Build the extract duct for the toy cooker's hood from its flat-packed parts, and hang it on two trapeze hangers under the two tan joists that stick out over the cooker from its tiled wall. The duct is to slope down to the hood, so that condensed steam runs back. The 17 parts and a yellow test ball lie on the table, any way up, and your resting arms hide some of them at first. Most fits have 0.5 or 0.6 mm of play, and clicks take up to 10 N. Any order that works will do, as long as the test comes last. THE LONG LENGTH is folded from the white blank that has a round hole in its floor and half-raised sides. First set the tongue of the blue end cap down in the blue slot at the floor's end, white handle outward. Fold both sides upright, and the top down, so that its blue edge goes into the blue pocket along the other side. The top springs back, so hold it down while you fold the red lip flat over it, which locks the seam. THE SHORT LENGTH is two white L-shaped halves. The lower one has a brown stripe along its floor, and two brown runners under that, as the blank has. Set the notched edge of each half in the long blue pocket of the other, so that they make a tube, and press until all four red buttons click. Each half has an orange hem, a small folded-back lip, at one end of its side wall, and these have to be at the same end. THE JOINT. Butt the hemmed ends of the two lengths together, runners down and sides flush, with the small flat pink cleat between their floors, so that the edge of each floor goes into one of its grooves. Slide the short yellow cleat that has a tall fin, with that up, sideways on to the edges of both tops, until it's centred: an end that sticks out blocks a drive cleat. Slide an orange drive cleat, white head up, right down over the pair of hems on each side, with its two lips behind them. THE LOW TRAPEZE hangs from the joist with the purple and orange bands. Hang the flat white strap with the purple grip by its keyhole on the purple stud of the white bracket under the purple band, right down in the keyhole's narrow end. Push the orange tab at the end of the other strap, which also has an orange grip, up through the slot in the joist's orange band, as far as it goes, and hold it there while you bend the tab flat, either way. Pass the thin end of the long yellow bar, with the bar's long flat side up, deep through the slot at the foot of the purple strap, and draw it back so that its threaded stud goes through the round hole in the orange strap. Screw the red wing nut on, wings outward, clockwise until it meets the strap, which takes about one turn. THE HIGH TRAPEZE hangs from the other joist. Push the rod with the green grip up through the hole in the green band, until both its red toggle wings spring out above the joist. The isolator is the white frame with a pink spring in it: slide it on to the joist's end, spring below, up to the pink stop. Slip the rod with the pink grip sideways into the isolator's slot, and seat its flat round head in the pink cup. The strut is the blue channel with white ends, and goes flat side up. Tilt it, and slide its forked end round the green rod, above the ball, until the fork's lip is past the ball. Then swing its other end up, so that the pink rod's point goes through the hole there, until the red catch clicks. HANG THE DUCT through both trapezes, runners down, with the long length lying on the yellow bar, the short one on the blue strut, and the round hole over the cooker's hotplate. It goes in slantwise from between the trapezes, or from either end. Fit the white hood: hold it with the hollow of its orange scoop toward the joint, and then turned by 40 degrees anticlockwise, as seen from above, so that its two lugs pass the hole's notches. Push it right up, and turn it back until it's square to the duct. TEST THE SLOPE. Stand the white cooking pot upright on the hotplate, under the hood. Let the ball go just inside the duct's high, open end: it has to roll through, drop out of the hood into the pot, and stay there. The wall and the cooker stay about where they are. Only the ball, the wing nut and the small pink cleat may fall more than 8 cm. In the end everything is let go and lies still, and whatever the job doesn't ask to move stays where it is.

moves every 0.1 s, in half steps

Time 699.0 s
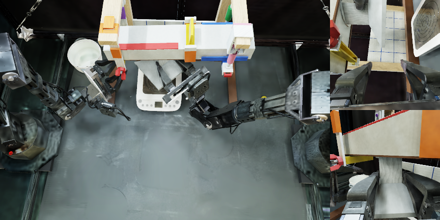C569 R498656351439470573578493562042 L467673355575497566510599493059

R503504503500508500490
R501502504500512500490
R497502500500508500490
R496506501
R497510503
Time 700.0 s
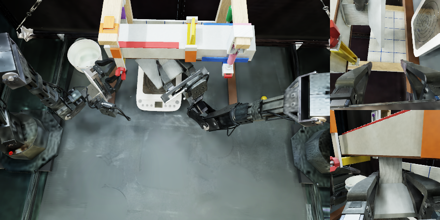C569 R498656352443470576581493558042 L467673355575497566510599493059

R500504500
hold
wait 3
L496500501485506498495
L490498504469512495495
L480498507461514494491
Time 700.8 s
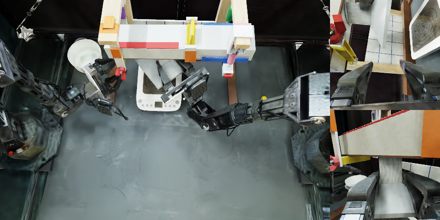C569 R498656352443470576581493558042 L467673355578503562512597480054

L478500506459514493493
L481500503461516494491
L483502502461516494494
L483502502461516494491
L483500502461516494493
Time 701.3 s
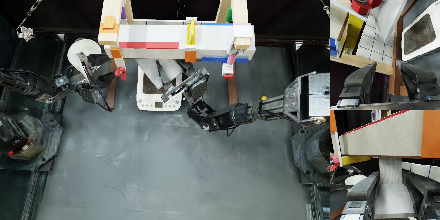C569 R498656352443470576581493558042 L463673356585514551515586451041

L484498503462516496500
L485492505464516495500
L488482508464518495500
L488476508465518496500
L487460509466516495500
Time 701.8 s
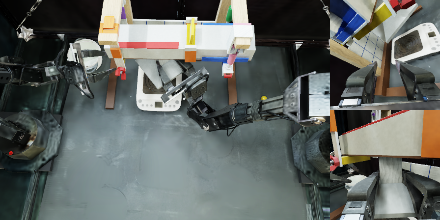C569 R498656352443470576581493558042 L460670355592523532512560421037

L485448507466516495500
L485438510466516495500
L485434510466518495500
L484432512468518494500
L484432512467516492500
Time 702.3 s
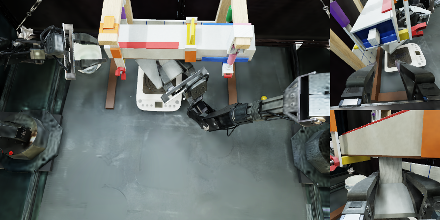C569 R498656352443470576581493558042 L457657356596525512504531405037

L484432512467516492500
L485428510467516492500
L484430512464516492500
L483430514464514492500
L488456513479510494500
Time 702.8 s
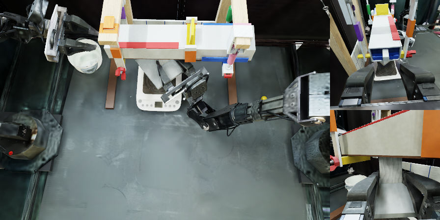C569 R498656352443470576581493558042 L453643356598519494493501400037

L495476512495504497500
L498490513
L499492514
L499492514
L499494514
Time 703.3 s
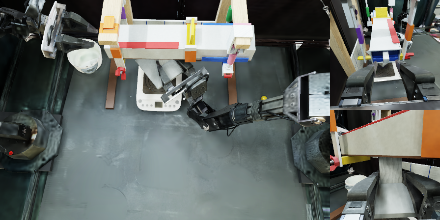C569 R498656352443470576581493558042 L453642356598519492492499400037

L499496511
L499496508
L501496504
hold
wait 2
L510504494
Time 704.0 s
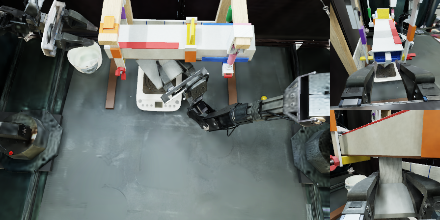C569 R498656352443470576581493558042 L453641358598518493493499400037

L522510489
L521508487
L521512482500502500500
L520512483
L521512482
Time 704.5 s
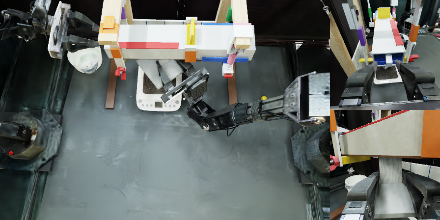C569 R498656352443470576581493558042 L457642357598518494494501400037

L515508484
L514508485
L515508487
L517508486
L519508486
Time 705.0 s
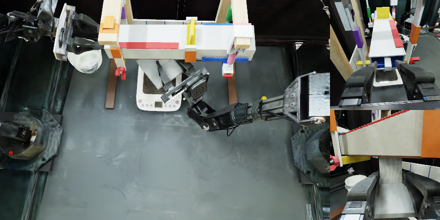C569 R498656352443470576581493558042 L460643356598518494494501400037

L515510487500502500500
L509508489
L502508490
L502508490
L502508490
